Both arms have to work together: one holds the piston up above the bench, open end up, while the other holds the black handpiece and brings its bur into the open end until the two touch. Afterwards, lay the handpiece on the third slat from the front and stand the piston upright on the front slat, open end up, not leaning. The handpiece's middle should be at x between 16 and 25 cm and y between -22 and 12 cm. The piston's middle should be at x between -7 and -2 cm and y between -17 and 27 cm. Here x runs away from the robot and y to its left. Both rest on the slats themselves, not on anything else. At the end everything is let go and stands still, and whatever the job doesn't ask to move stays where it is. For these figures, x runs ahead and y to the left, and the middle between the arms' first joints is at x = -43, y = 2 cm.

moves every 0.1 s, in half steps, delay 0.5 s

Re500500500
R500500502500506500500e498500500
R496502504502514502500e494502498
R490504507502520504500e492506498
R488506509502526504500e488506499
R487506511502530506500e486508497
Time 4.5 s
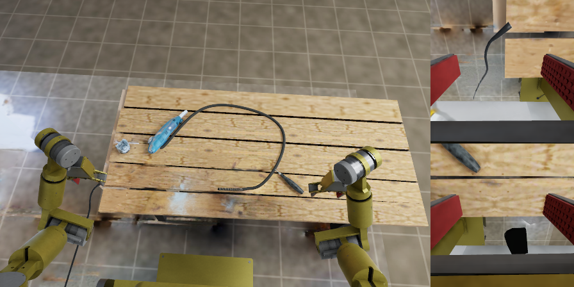C564 R602773330499600502600501495084e611745285 L387774341499600499600501494084e374745299

R483508511502536508500e484508497
R481508513502540508500e480510495
R481510515502544508500e478510495
R479510517503548510500e478510495
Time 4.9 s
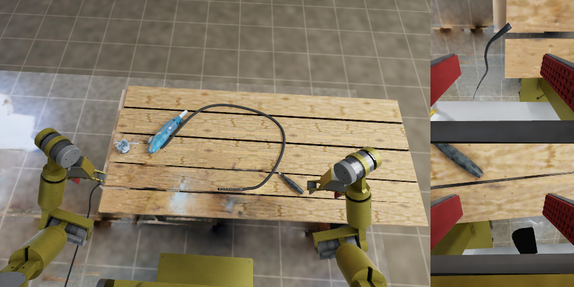C564 R600774331497600504598504480084e609746285 L387774341499600499600501494084e374745299

R479510515501550512500e476510493
R479510515499552512500e474510493
R479512517499554512500e474510493
R479512517499556514500e471512492
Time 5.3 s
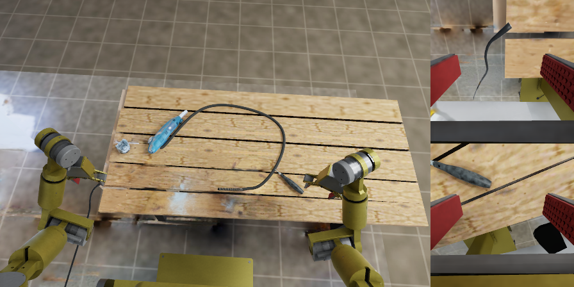C564 R596776335492599508586511450084e605748284 L387774341499600499600501494084e374745299

R479512515497558514500e471512492
R481512515497558514500e471510492
R483512513497556514500e471510490
R483512511495556514500e471508490
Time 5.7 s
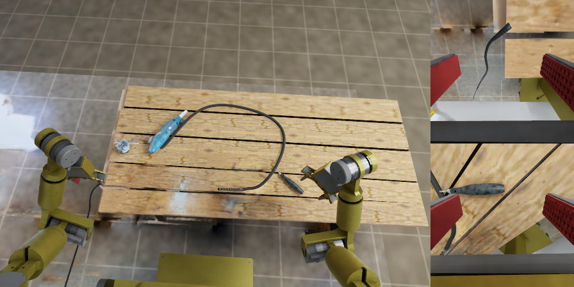C564 R591778339486598513556518419084e600751282 L387774341499600499600501494084e374745299

R485512513495554514500e471508492
R487512511495552514500e473506491
R488512509493550514500e475506491
R488512509493548514500e475504491
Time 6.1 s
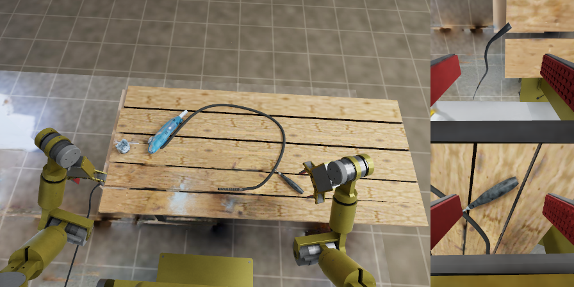C564 R587781342482597518512520403084e593753280 L387774341499600499600501494084e374745299

R490510509495544512500e477506491
R492510504495542512500e479504491
R494510504495538510500e482504493
R494508504494532508500e484502495
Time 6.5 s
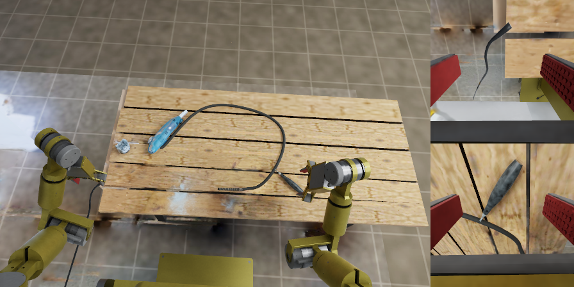C564 R584783345479595522469514406084e587755278 L387774341499600499600501494084e374745299

R496506502494526508500e486500497
R498506502496520506500e490500497
R498504500498514504500e494502496
R500502498498508502500e496500498
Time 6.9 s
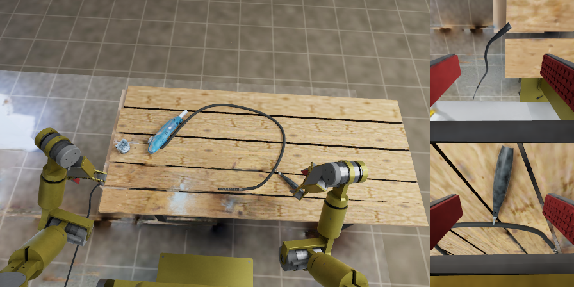C564 R582786347478594525438506421084e583756276 L387774341499600499600501494084e374745299

Re500498502
hold
hold
hold
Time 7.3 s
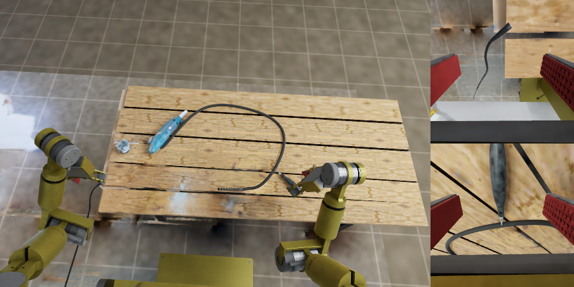C564 R581787347477594526426500433084e580756275 L387774341499600499600501494084e374745299

hold
Le500500500
L502502504500504496500e500500500
L506506508500508494500e500500498
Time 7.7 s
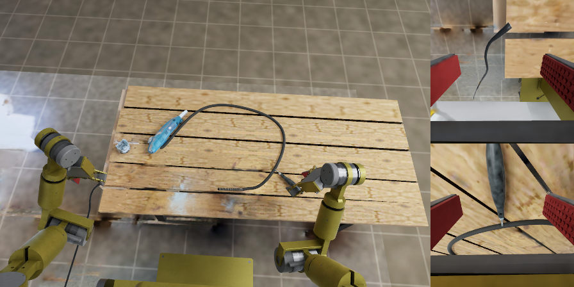C564 R581788347477594526425500434084e580756275 L387774341499600499600501494084e374745299

L509510510500512492500e500502498
L511512513499516488500e502502498
L515512517499516484500e502500498
L517512521501520482500e502502498
L517514523503522482500e502502496
L519516525505522478500e502504496
L522516529507524476500e502504496
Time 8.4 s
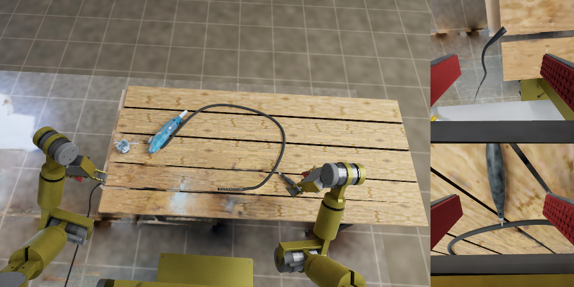C564 R581788347477594526425500434084e580756275 L389776343505600499599495485084e374746298

L522514531509526475500e502502496
L522514533513526473500e504504496
L522514537517524473500e504504494
L522512539519524473500e504504494
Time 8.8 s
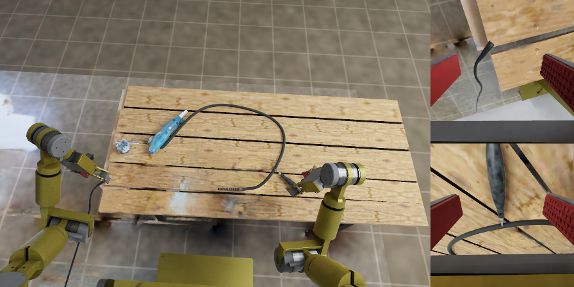C564 R581788347477594526425500434084e580756275 L393780348520598498593481468084e375746297

L520510539521522473500e504504496
L518508541524520473500e506504494
L516506543526518472500e506504494
L514504541529516476500e506504496
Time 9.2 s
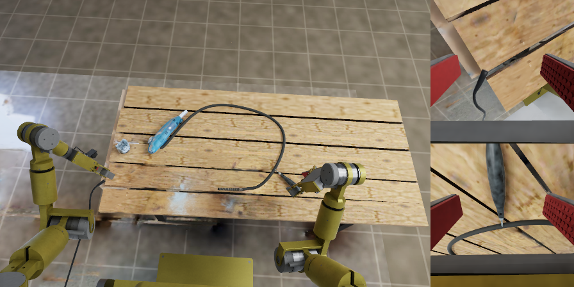C564 R581788347477594526425500434084e580756275 L399783356539592502578468447084e375747296

L510502543531512476500e506504496
L506502544531510478500e506502496
L504502542529508482500e506502498
L502500538529506484500e506502498
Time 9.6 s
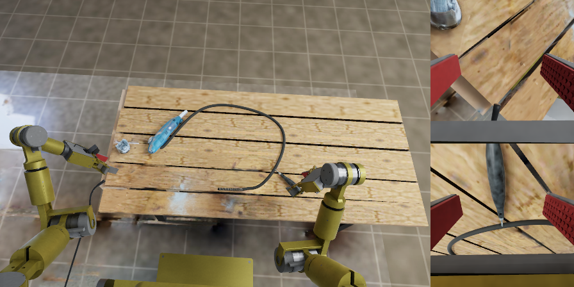C564 R581788347477594526425500434084e580756275 L403785365558581510560465428084e376748295

L502498536529504484500e506504496
L500500534527502488500e506502496
L496500532524500491500e506502498
L495498526520498491500e504502498
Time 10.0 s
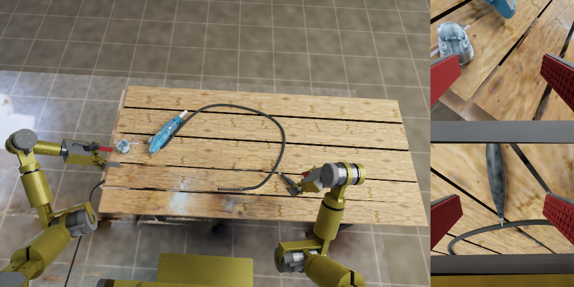C564 R581788347477594526425500434084e580756275 L405785375571567521548476415084e378749294

L495500522518498493500e504502498
L497500518516498495500e504502498
L497500512510498497500e502502498
L498500506e500500500
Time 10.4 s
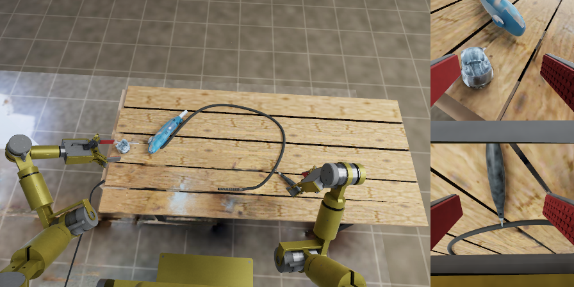C564 R581788347477594526425500434084e580756275 L405785383578554533544491411084e379749293

Le500498502
hold
hold
hold
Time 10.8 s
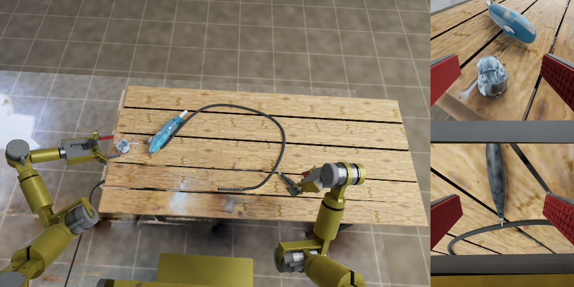C564 R581788347477594526425500434084e580756275 L404785387579546540545499411084e380750293

hold
R500508504500498500464 L504508506502500500496
R502514506500496500464 L509512512
R502514504500498500473 L509510510
R502514502500498500493e535510490 L506512508
R502514502500496500507e543512490 L506514506
R506514502 L504512506
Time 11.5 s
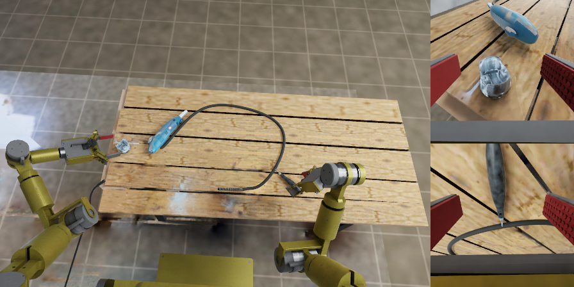C564 R581788348477594526425500434076e581757274 L404785388579546540545500411084e380750293

R504510500 L502510504
R500510500500498500500 L502510502
R500510500e526504495 L502510502
R500508500e530504494 L502510502
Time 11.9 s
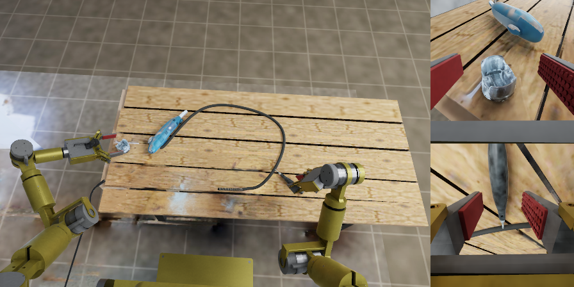C564 R582791349476594526427500432047e584758273 L406788390579546540545500411080e380749293

R504508500500498498500 L502508502
R502508500 L502506502
R500508500500498500500 L500506502
R500504500 L500506502
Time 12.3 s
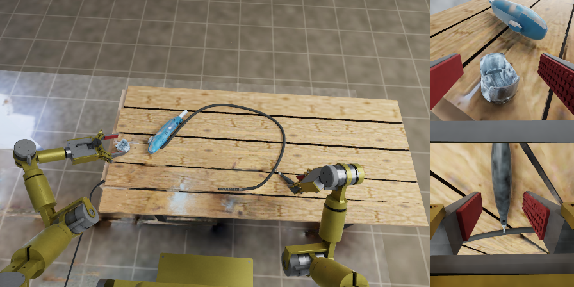C564 R581793349476594525427500431047e587759272 L407790390579545540545500411080e380749293

R500504500e518500499 L500506500
R500506500e520502497 L500504500
R502506500 L500504500
L500506500
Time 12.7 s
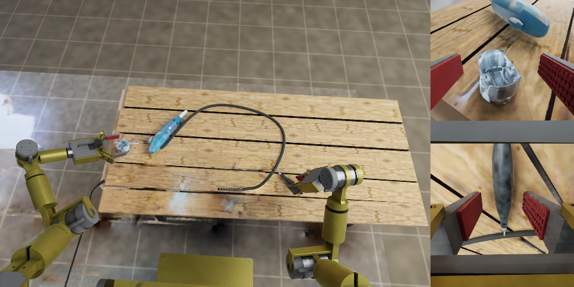C564 R582794349476594525428500430047e591760270 L407792391579546540545500411080e380749293

R500502500 L500506500
R500504500498498500500
R500504500 L500504500
R500504500 L500506500
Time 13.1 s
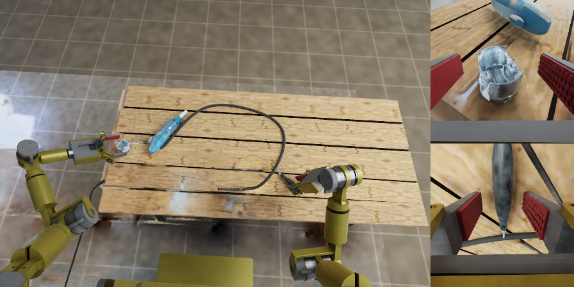C564 R582795349476594525429500430047e593760270 L407793391579545540545500411080e380749293

R500504498e514504493 L500504500
R500504500e514502493 L500504500
R502506500 L500504500
R500504500 L500504500
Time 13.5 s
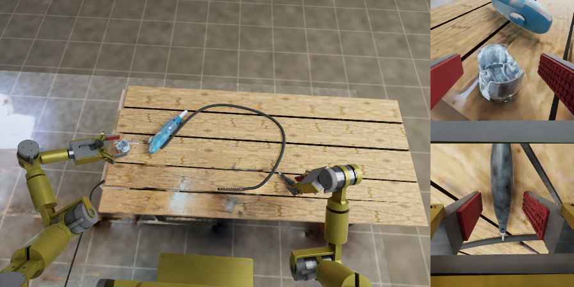C564 R582796349476594524429499430047e593760270 L407794391579545540545500411080e380749293

hold
hold
hold
hold
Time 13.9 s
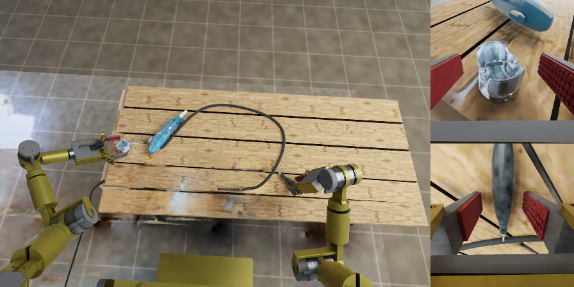C564 R582797349476594524429500429047e595760269 L407795391579545540545500411080e379749293

R500500500500498500493 L500500500500500500493
R500500500500498500493 L500500500500500500493
R500500500502500500487 L500500500500500500487
R500500500502500500487 L500500500500500500487
R500502500500500500487 L500500500500500500487
R500500500500500500487 L500500500500500500487
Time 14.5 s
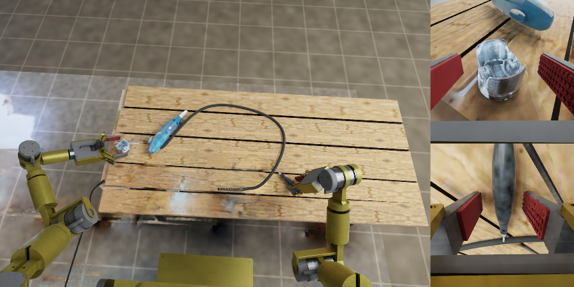C564 R582797349475594524429500429046e595761269 L407795391579545540545500411079e379749293

R500500500500500500487 L500500500500500500487
R502500500500500500493 L500500500500500500487
R500500500500500500493 L498500500500500500487
R500500500500500500493 L500500500500500500493
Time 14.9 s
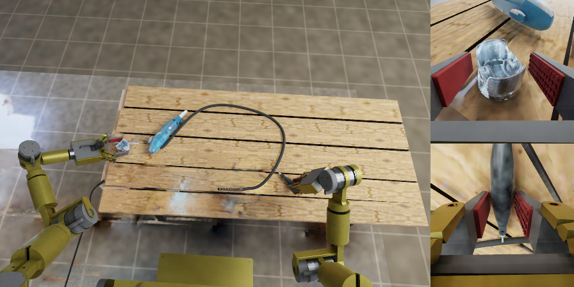C564 R582798349475594524430500429025e595761269 L407795391579545540545500411058e379749293

L500500500500500500493
R500492500 L500488500500500500493
R500482500 L500476500
R500480500 L500472502
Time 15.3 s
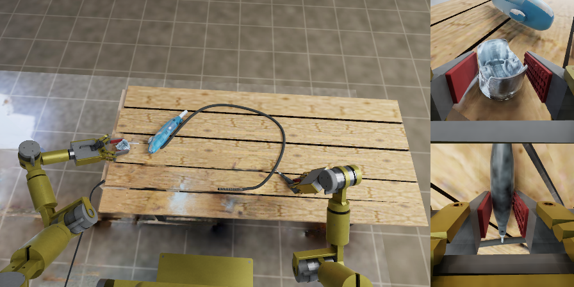C564 R582798349475594524430500429024e595761269 L407795391580545540545500411053e379749293

R500480502 L500472502
R500488502 L500482500
R500488502 L500482500
R500482500 L500476500
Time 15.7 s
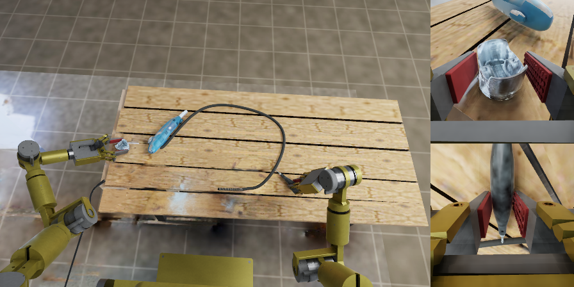C564 R582796348476594524430500429024e595760269 L407793391579546540545500411053e379749293

R500480500 L500474502
R500480500 L500472502
R500486502 L500482500
R500494502 L500494500
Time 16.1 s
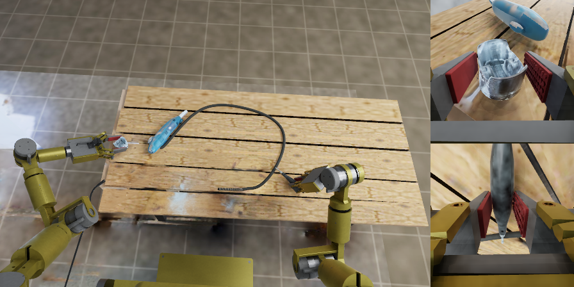C564 R582793349476594524430500429024e595759271 L407788391579546540545500411053e380749294

hold
hold
hold
R496498504500498500490e500498504
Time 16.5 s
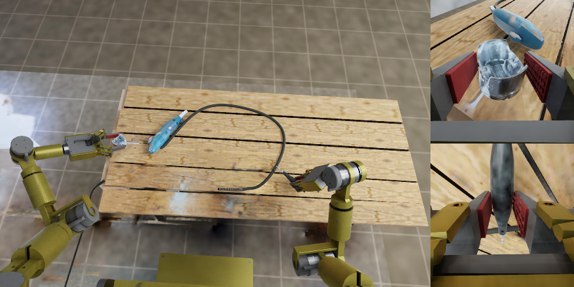C564 R582789349476594524430500429024e595758273 L407783391579546540545500411053e381748295

R485492513504490498490e497494510
R471484524508478494490e493490516
R458476534512468491490e491484525
R444468543515460489490e490480531
R433462550519452487490e486474535
R423454552523446483490e484470539
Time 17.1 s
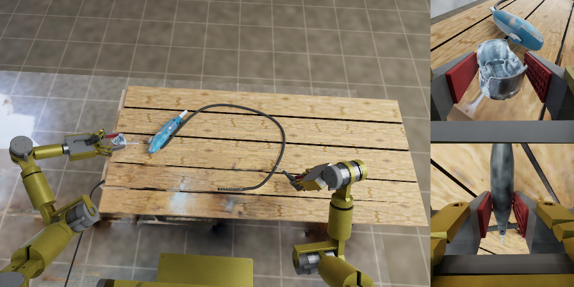C564 R581788350475594524432501427024e594757275 L407783391579546540545500411053e381748295

R415448553525442479490e482464543
R409444553527436476490e479456547
R407440551528434472490e477452547
R403436548528432468490e477448547
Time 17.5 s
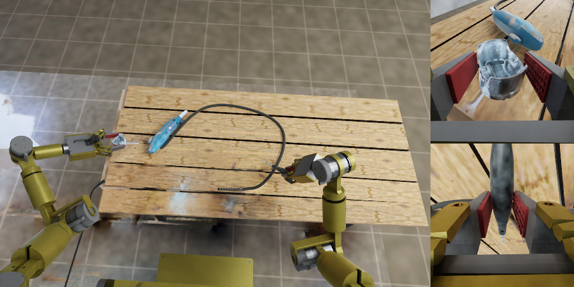C564 R569782359475593528458515410024e592752281 L407783391579546540545500411053e381748295

R402436544530430466490e475444546
R404436539532432464490e474444542
R408438533532434460490e474442538
R413440529532436458490e472440536
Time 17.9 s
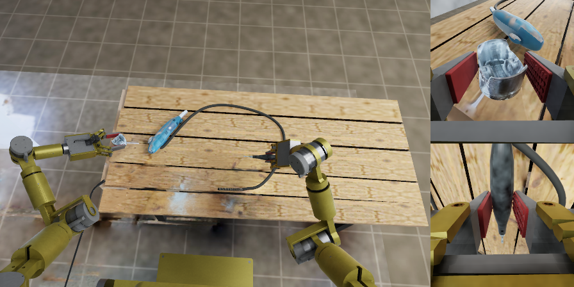C564 R549770371477591535509538408024e588744291 L407783391579546540545500411053e381748295

R419442525530440458490e474440530
R427446522528446458490e473442526
R435452520528450458490e475446521
R443458515524454463490e479452517
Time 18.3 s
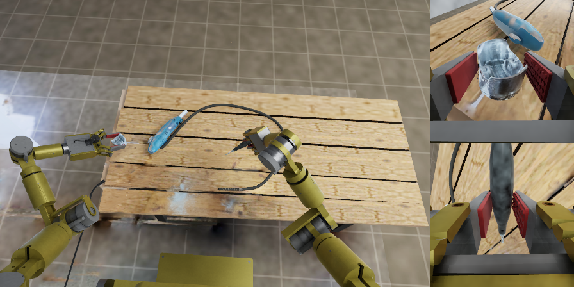C564 R528757379481587545564546439024e582732300 L407783391579546540545500411053e381748295

R453462513520462465490e479456513
R463466510518468469490e480462509
R468474508515474475490e486472507
R478482507511484483490e490478505
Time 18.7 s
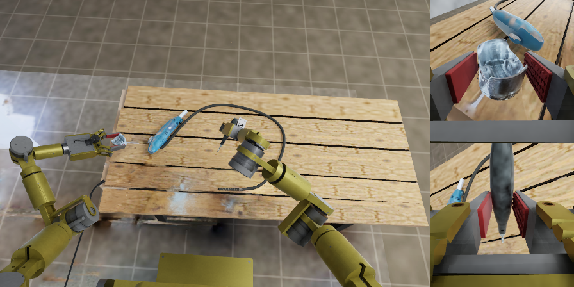C564 R512745384486581556594528483024e577720305 L407783391579546540545500411053e381748295

R488488503507490490490e496488502
R496496500502496496490e498496500
hold
hold
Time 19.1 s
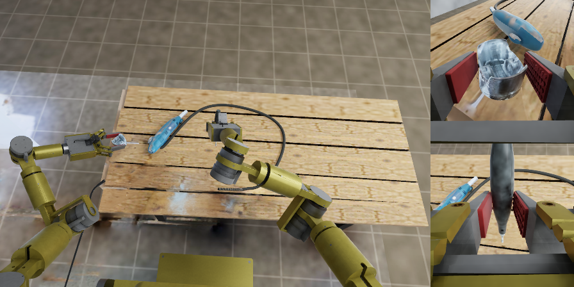C564 R503739386489576564599506511024e573712308 L407783391579546540545500411053e381748295

hold
hold
L512498503500502500490e500498504
L540492508500506500490e504496508
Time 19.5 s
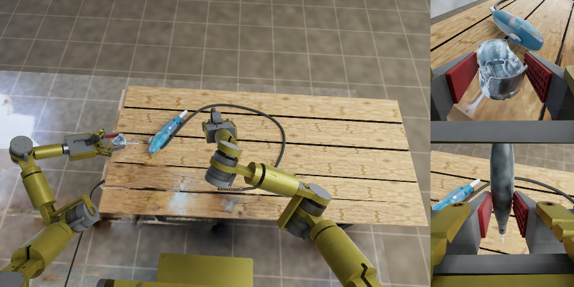C564 R501737387489575566599501515024e572710308 L407783391579546540545500411053e381748295

L577484512500512498490e511492511
L611480514502518498490e517488515
L643474510502522500490e523486519
L666470499500526500490e529484520
L679468484500528498490e533482522
L687468471502528498490e537482522
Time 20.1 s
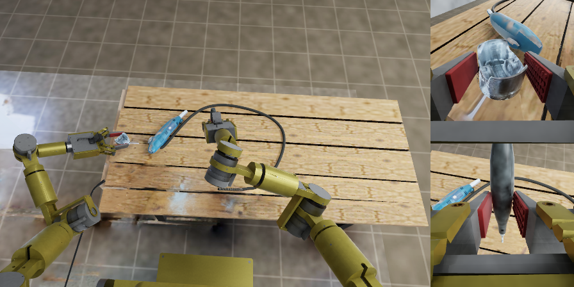C564 R501737387489575566599501515024e572710308 L415781393581545537541500409053e383747296

L688470455500528500490e541480520
L679474444500528502490e541478520
L661478437500526502490e539480518
L637484436500520502490e535482512
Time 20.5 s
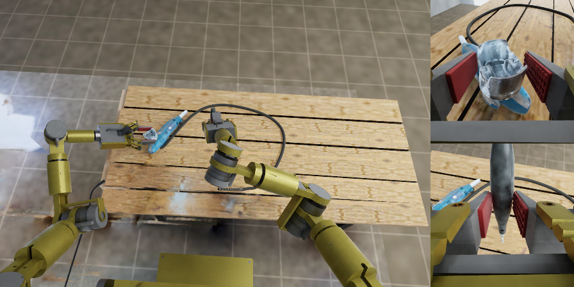C564 R501737387489575566599501515024e572710308 L450775393587544522524500403053e388744300

L611488440500516502490e529486508
L581494451500514502490e523486509
L546498471500508502490e514488507
L516498491e504496504
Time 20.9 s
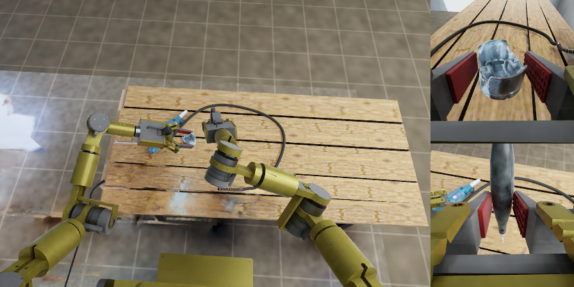C564 R501737387489575566599501515024e572710308 L488769382590544504504500400053e396740304

L504500498
L500500500
hold
hold
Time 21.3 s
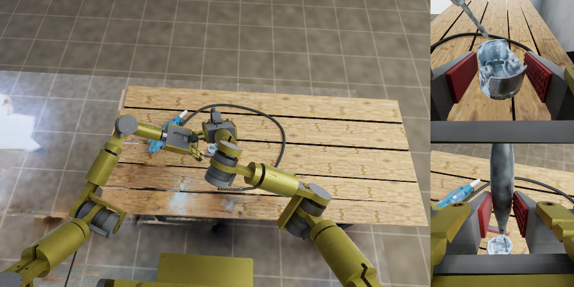C564 R501737387489575566599501515024e572710308 L507767372589545495495500400053e401737306

R502506496
R506514492
R506514494
R504512494
R504512494e498524492
R504512494e495526490
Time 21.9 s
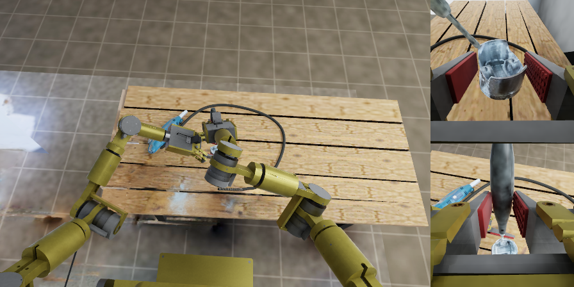C564 R501737387489575566599501515024e572710308 L507767372589545495494500400053e402737306

R502512492
R500510494
R500510496
R502508496
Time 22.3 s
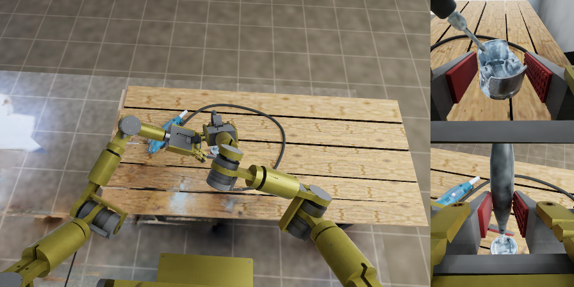C564 R503740385490575566599500515024e573713308 L507767372589545495494500400053e402737306

R502508496
R502506496
R502506498e494516492
R500504498e492516492
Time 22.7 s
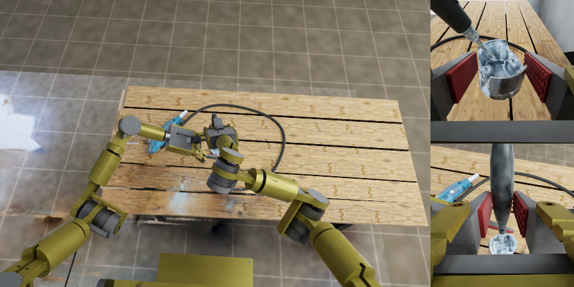C564 R502742384489575566599501516024e573716306 L507767372589545495494500400053e402737306

R500506496
R500506498
R500504498
R502504498
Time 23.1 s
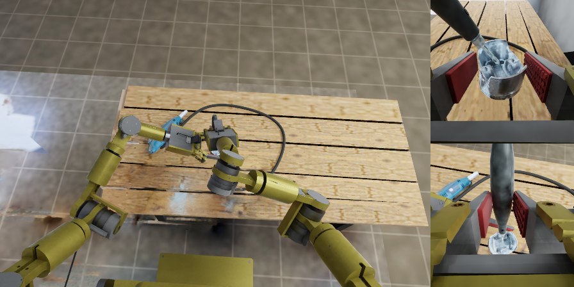C564 R504744383490575566599500515024e573718306 L507767372589545495494500400053e402737306

R502504498
R500506496
R500504498
R502504498
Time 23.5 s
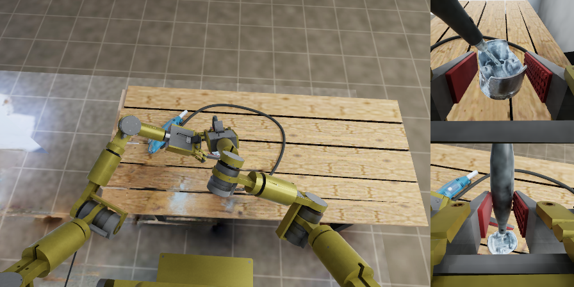C564 R503744383489575566599501515024e572720305 L507767372589545495494500400053e402737306

R502504498e494514492
R500504498e492514492
R498506496
R500504498
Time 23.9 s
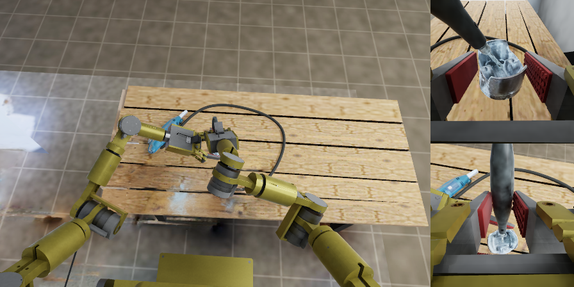C564 R503745382489575566599501516024e572721305 L507767372589545495494500400053e402737306

hold
hold
hold
R500490504
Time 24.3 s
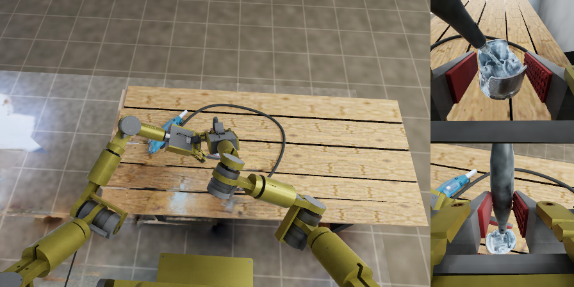C564 R503746382490574566599500515024e572722304 L507767372589546495494500400053e402737306

R498478508
R499472510
R498478508
R498478508
R498474508
R498472508
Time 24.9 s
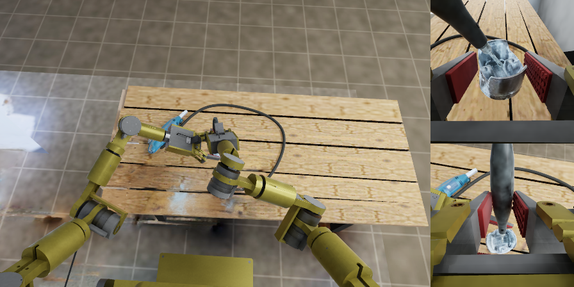C564 R503744383489575566599501515024e572721304 L507767372589546495494500400053e402737306

R498478508
R498490504e506484508
Re508490506
hold
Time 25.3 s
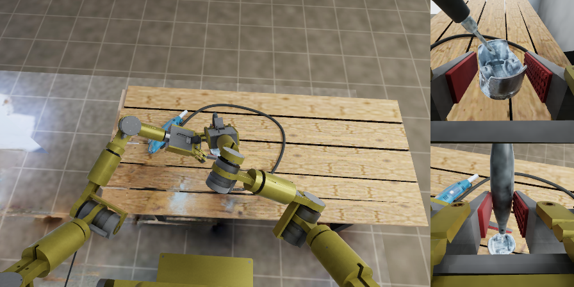C564 R503739384489575566599501515024e570717305 L507767372589546495494500400053e402737306

hold
hold
L494508492e494508496
L474530471500504500490e475532479
